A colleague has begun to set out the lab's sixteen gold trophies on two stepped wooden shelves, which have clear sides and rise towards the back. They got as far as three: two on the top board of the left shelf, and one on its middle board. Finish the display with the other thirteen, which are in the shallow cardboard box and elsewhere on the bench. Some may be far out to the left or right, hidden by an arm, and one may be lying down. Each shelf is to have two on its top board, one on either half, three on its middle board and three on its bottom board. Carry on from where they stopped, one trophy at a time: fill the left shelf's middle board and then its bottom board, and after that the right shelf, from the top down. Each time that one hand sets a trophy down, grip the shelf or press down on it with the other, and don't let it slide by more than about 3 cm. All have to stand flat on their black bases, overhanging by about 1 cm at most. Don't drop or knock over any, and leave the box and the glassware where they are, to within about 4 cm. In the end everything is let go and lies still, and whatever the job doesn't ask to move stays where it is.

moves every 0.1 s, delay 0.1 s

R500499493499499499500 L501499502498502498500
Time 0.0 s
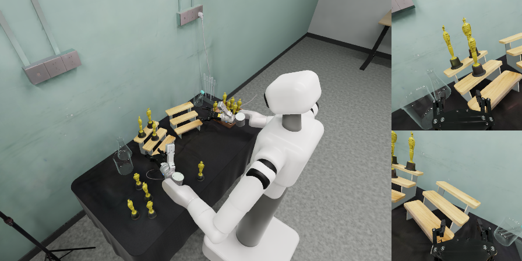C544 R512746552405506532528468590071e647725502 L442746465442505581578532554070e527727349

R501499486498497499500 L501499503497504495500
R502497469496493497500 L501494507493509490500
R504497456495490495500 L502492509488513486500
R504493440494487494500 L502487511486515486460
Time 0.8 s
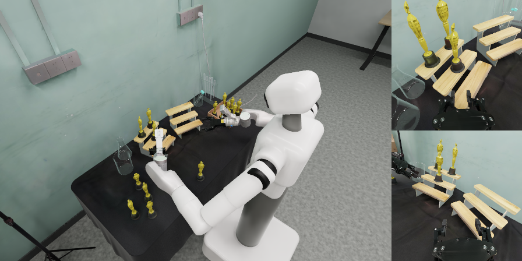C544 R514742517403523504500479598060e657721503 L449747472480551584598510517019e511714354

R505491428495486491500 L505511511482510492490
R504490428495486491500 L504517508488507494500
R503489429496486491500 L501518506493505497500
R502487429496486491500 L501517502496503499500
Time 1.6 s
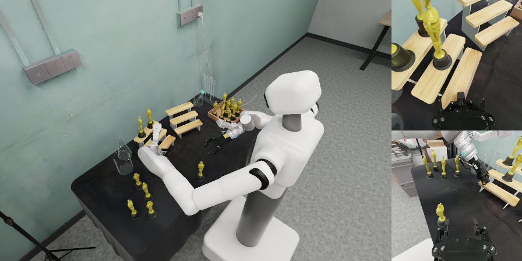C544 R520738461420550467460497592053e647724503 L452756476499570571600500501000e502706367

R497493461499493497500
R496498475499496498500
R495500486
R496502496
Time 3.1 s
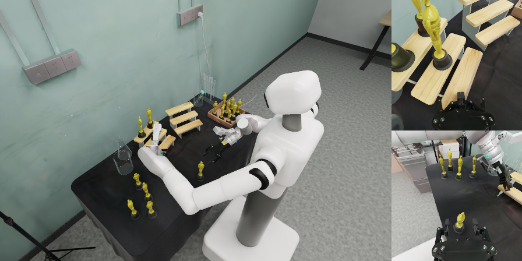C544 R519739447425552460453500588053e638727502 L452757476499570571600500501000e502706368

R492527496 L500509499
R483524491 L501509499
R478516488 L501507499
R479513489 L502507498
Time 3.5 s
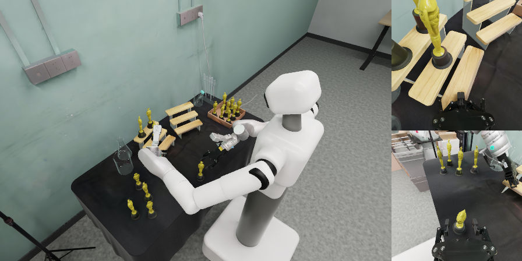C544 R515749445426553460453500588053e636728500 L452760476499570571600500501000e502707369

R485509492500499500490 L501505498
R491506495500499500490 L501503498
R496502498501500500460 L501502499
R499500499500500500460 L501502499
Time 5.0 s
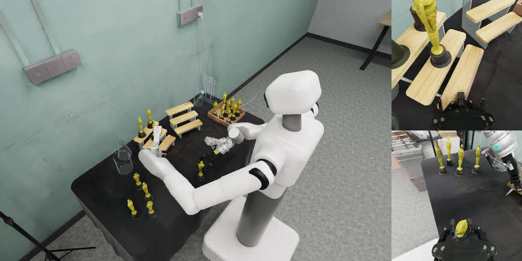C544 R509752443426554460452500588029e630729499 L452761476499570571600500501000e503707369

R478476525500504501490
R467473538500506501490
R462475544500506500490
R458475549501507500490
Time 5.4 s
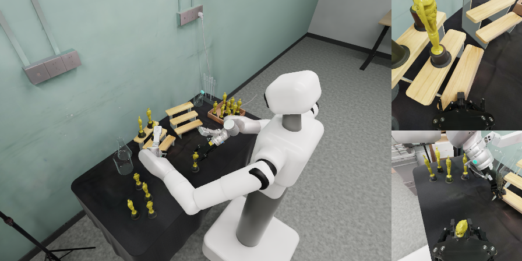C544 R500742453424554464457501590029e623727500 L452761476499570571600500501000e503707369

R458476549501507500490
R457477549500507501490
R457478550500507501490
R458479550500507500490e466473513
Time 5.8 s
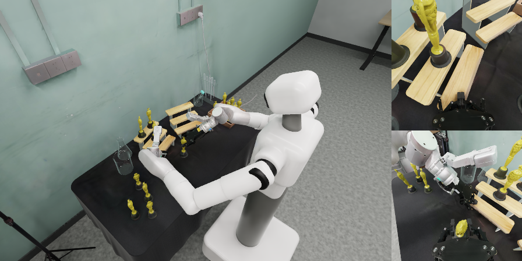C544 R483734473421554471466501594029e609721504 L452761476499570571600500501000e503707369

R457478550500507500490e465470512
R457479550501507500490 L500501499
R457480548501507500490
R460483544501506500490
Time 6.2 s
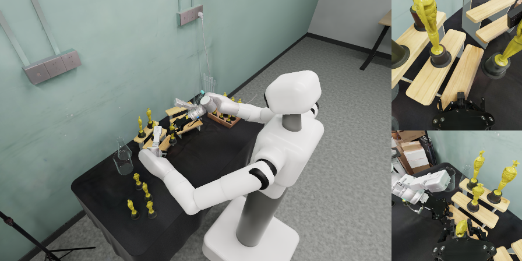C544 R465727492419554479476501597029e596710507 L452761476499570571600500501000e503707369

R463486540500505500490
R470493531500504500490
R475498524501504500490
R484504514
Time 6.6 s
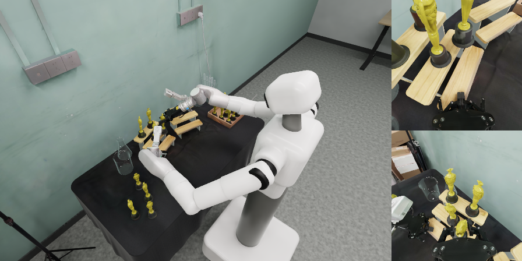C544 R451723506417554485482501598029e584699506 L452761476499570571600500501000e503707369

R491507506
R497506503
R500503501
hold
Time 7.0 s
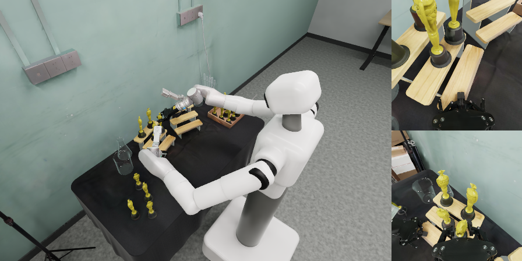C544 R448724509417554486484501599029e580695504 L452761476499570571600500501000e503707369

hold
R499505502 L500502499
R497509503 L500503499
R497512504 L500503499
R498511503 L500503498
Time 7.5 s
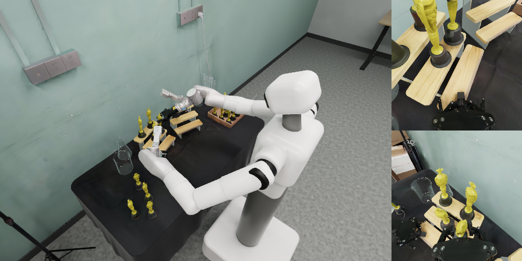C544 R447726509417554486484501599029e580695503 L452761476499570571600500501000e503707369

R499509502 L500503498
R500507500 L500503499
R500504500500500500520 L500503499
R500503500500500500520 L500503498
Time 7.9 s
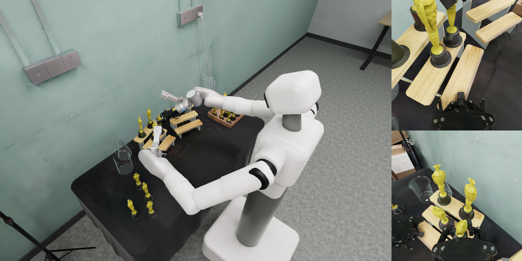C544 R447728510417554486484500599030e579695503 L452761476499570571600500501000e503707369

R501503500500500499517 L500503498
R501503500500500499505e501498503 L500503499
R501503500 L500503499
R501501504 L500503498
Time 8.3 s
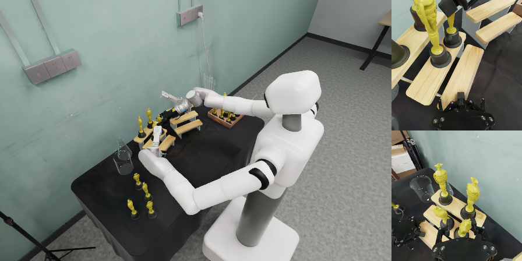C544 R447729509417554485483501599048e579694503 L452761476499570571600500501000e503707369

R500500502 L500503498
L500503499
L500503499
L500503498
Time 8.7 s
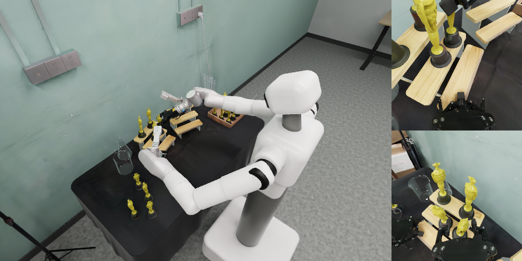C544 R447729510417554486484500599048e579694503 L452761476499570571600500501000e503707369

L500503498
L500503499
R507500502 L501497495499499500500
R513500503 L502490492
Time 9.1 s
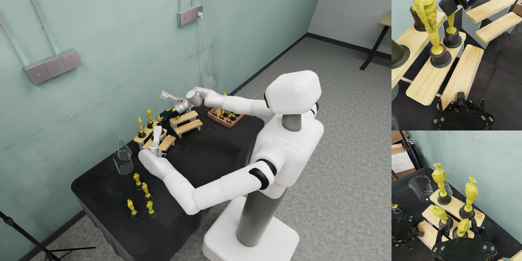C544 R447729510417554486483500599048e580695504 L452761476499570571600500501000e503707367

R524507502500499498460 L503480477501495500500
R531512499500498497460 L503470465504492501500
R531526492501495494465 L503469447504489502500
R527538485502492490484 L504471439504487502500
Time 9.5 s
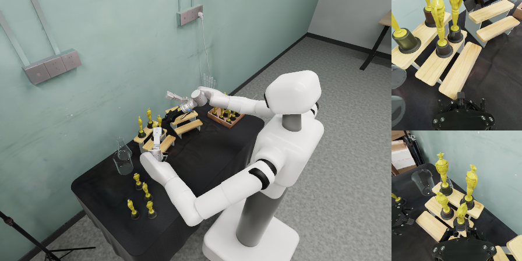C544 R456731510419557484481500598010e587699508 L454754465493569572599499511000e506707354

R520545481502491488500 L504473434504486502540
R514544481503492489500 L505476434504486502540
R507539486502495492500 L504478433503486502540
R502531488501496496500 L504481434503487502523
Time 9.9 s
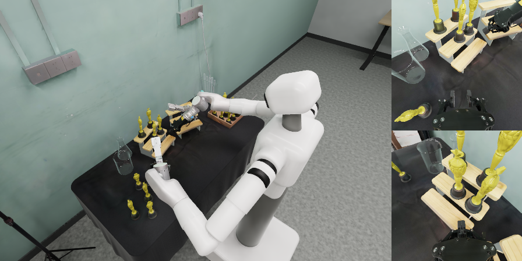C544 R464748504430569479471500596000e588701509 L455743439476564573595499532036e518703328

R501518494501498498500 L504490459501493502510
R500512495 L505492457500492502500
R498510497 L503483443503487502500
R499508497 L502485431504484502500
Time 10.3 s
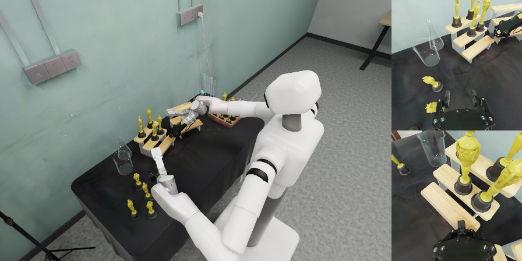C544 R464755502432570478468499595000e587701507 L457737418464561570589501545052e533696313

R501505497 L503488429504484502500
R501502498 L502493436504485503500
R501502498 L500498442504485503500
R501502498 L499504455504488502500
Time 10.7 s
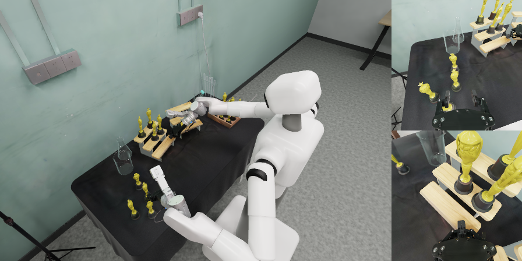C544 R463756502433570478468500595000e586701506 L458733391447556564577501563052e558701308

R501502498 L498507465503491501500
L497507480502494501500
Re499496503 L496506490501496501500
Re499495503 L498502498
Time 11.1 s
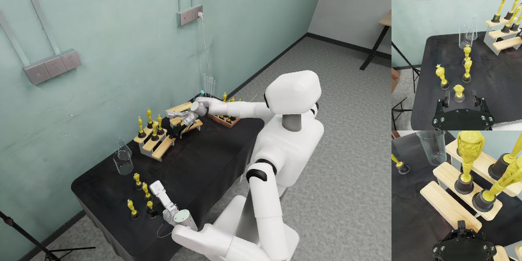C544 R464757501433571477468500595000e586701506 L458737379440554559569500572052e569703308

R499498503 L498499501
R499498501 L498497502
L498496502
L498495502
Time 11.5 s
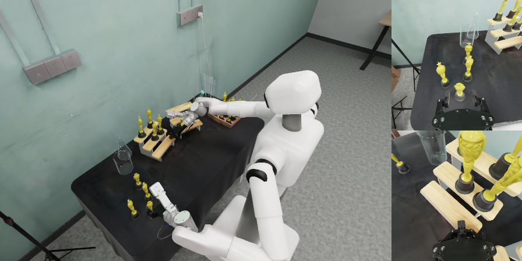C544 R464757501433571478468500595000e586701507 L458738378439554558569499573052e570703309

L498495502
L499496501
L499497501
hold
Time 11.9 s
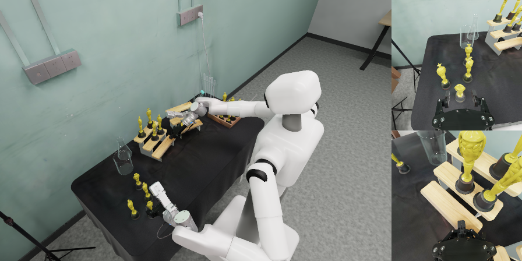C544 R464757501433571478468500595000e586700507 L457737379439553558569500573052e570703309

hold
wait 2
R499503500 L501505499
R498506500 L501510498
R498508499 L501521499
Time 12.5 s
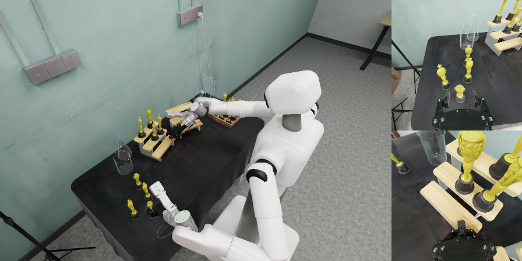C544 R463757502433570478468500595000e586700506 L457738379438553559569500572052e570704309

R498508498 L501527500
R499508498 L493525508
R500507499 L485521516
R502506499 L483516519
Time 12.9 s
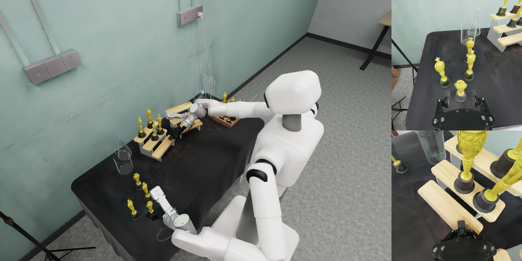C544 R462759502432570478468499595000e585701505 L455747380438553558568500573052e568706310

R503507499 L485514517
R502506499 L490511511500501500491
R502504499 L494508507500501500491
R502503499 L497504503500500500460
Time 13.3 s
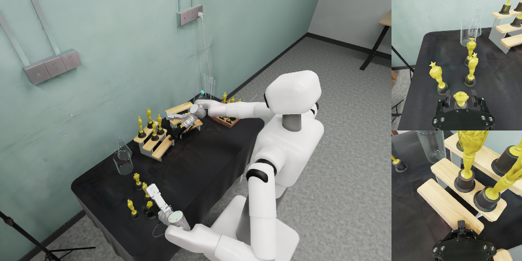C544 R463760502432570478468499595000e585701505 L450752386439553559569500572046e561709312

R501503499 L499501501500500500460
R501503499 L500500500500500500469
R501502499 L500500500500500500473
R501502498 L500501500500500500473
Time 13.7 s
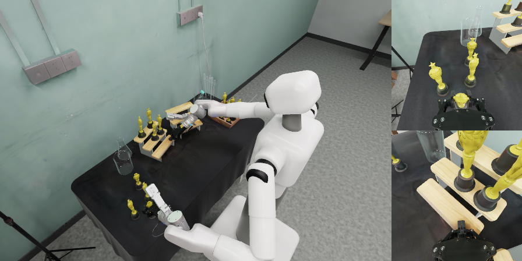C544 R463761502433570478468499595000e585701505 L449752386439553559569500572028e560709312

L500501500500500500473
hold
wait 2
L501494503
L502487505500501500490
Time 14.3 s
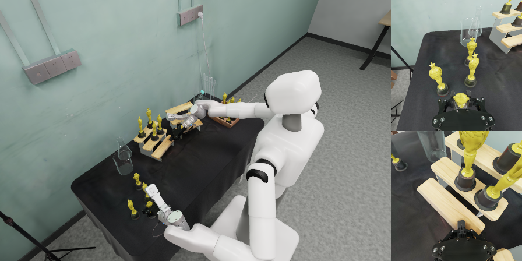C544 R463761501433571478468500595000e585701505 L449752386439553559569500572028e560709312

L507477522500504500490
L512473537499505499490
L512470554500507500490
L510471564501509500490
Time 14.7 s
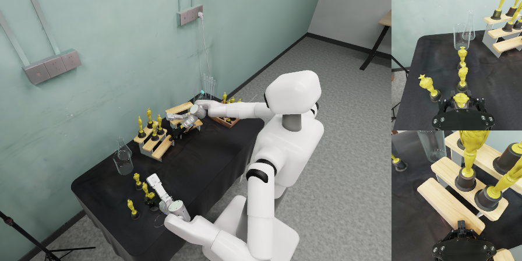C544 R463761501433571478468500595000e585701505 L452744396442555561572499570028e555710313

L504473569501510500490
L498473570501510501490
L492474569501509502490
L488476568500509502490
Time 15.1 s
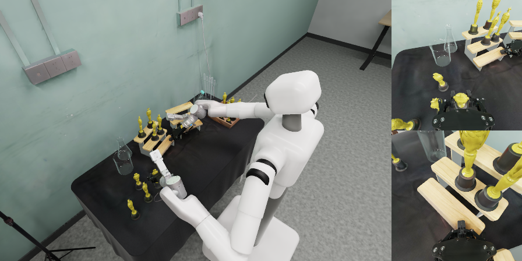C544 R463761501433571478468500595000e585701505 L453735423451555568580498560028e537712321

L486477568500509501490
L483475568501509501490
R501501500 L483476569502509502490
R501503500 L482478569502508502490
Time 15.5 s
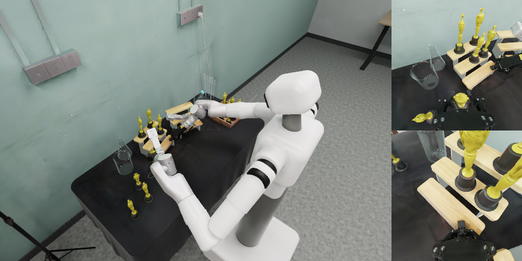C544 R463761501433571478468500595000e585701505 L447728450459554573587499549028e517712339

R501503501 L484482564501508501490e466483552
R502502502 L484484559501507500490e471479549
R502502502 L484491546500505501490
R502503502e499496503 L488496538500504501490
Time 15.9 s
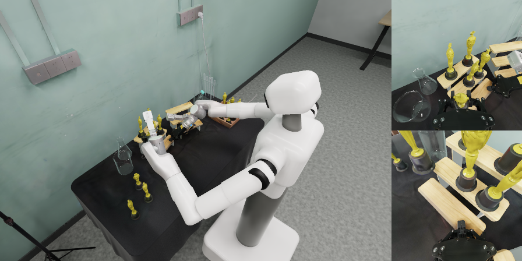C544 R463761501433570477468500595000e585701505 L439723474466553578592500540028e504707359

R501502502e499495503 L492503522
R502503503 L494506511
R502503503 L497505504
R502502503 L500501502
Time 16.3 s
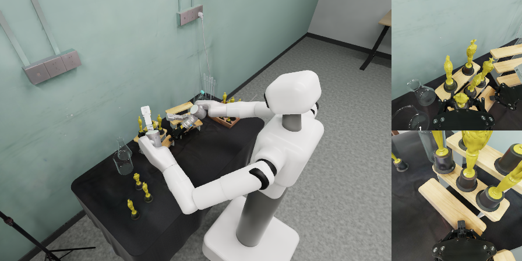C544 R463761501432570477468500595000e585700506 L436724482468553579593500538028e501705367

R502502503
R502502503
R501503503
R501503503
R502502503
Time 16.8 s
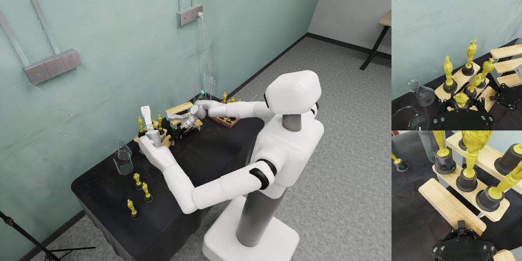C544 R463761501432570477468500595000e585700506 L436724482468553579593500538028e501705368

R502502503
R502503503
R502503502 L499504500
R502504502 L497508501
R502504503 L497510501
